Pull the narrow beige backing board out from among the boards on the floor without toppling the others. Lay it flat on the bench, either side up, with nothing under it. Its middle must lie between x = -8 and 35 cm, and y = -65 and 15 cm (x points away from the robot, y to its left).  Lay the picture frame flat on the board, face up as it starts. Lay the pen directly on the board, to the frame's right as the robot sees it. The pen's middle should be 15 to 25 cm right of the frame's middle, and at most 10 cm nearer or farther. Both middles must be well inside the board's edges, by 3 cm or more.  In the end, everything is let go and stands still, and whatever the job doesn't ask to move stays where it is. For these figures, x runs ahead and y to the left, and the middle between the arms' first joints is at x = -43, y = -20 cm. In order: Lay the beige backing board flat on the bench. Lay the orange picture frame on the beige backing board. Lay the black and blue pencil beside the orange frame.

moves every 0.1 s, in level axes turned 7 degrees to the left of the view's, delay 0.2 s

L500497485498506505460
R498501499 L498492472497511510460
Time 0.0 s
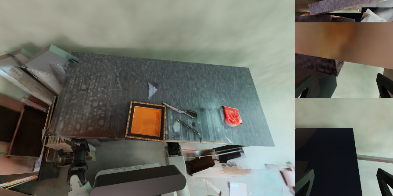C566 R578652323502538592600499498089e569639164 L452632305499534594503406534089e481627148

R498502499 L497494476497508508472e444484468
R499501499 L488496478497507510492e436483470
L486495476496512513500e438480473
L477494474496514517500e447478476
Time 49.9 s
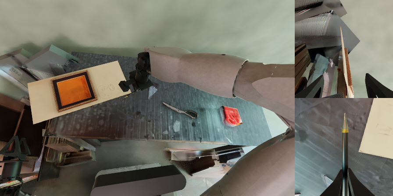C566 R524576343484598493449498586007e597467279 L398591300503497600513401497058e449637161

R479504520500489500493
R476504518500488500493
R474504519500485499493
R477503519500488500493
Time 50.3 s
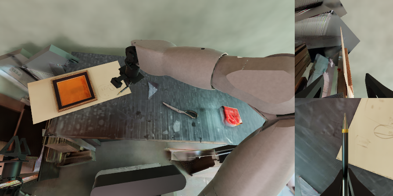C566 R516577349486598489434500575007e589471286 L398591300503497600513401497058e449637161

R475505518500488500493
R474505520500485500493
R478504519500488500493e470511512
R480510515500490499493e468510510
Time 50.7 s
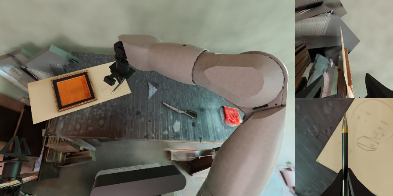C566 R507578357488598487421499561007e580476292 L398591300503497600513401497058e449637161

R480513512500491499493
R482512513500492500493
R490511507499496500493
R496512503e487504503
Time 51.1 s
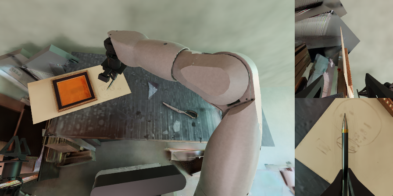C566 R498581362490598485413498550007e571481296 L398591300503497600513401497058e449637161

R498511503e487501501
R497510504
R494507502
R495507502
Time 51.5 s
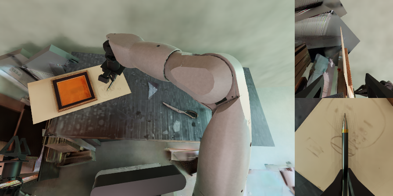C566 R499587363491598484413500549007e567484298 L398591300503497600513401497058e449637161

R497507502
R498507501
R498507501
R499507501e492500500
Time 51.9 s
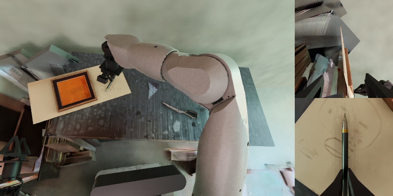C566 R497588363491598484413499549007e566485299 L398591300503497600513401497058e449637161

R499505501e493499499
hold
hold
hold
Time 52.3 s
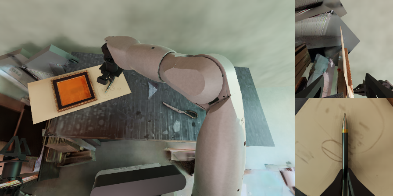C566 R497590364490598484413499549007e564485299 L398591300503497600513401497058e449637161

R498499501
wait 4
R500500500501499500525
R500500500500499500525
R500500500500500500519
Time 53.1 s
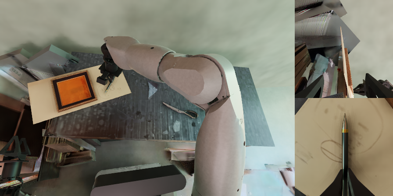C566 R496590364490598485413499549012e564485299 L398591300503497600513401497058e449637161

hold
hold
hold
hold
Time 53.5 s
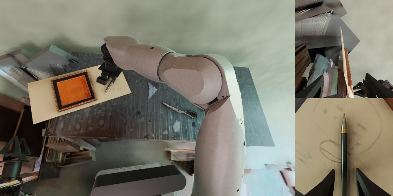C566 R496590364490598485412499548030e564484299 L398591300503497600513401497058e449637161

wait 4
R500483500
R500466500
R503455501
R503450503
R507452504
R508455503
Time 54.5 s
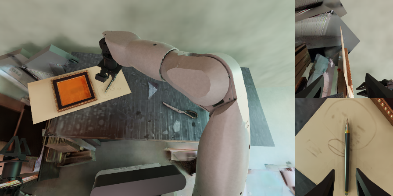C566 R497577363492598484412501548030e565480296 L398591300503497600513401497058e449637161

R505473502
R501488502
R500498500
hold
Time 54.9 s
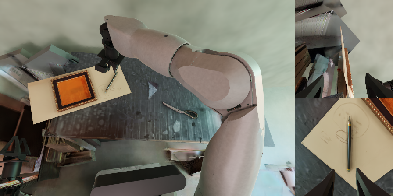C566 R500566364492599485413500549030e568475292 L398591300503497600513401497058e449637161

hold
hold
hold
hold
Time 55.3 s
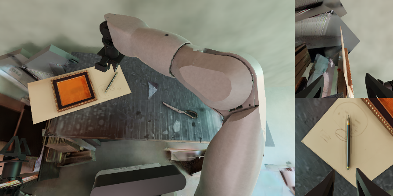C566 R500565364491599486413499549030e568475292 L398591300503497600513401497058e449637161

hold
hold
hold
hold
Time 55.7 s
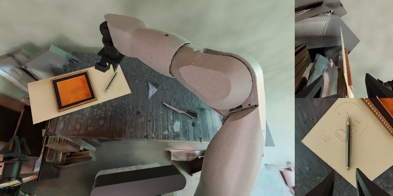C566 R500565364491599486413499549030e568475292 L398591300503497600513401497058e449637161

hold
hold
hold
hold
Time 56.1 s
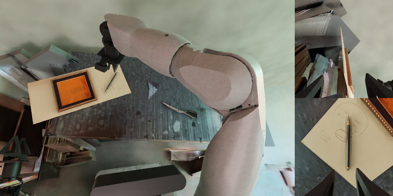C566 R499565364491599486413499549030e568475292 L398591300503497600513401497058e449637161

done
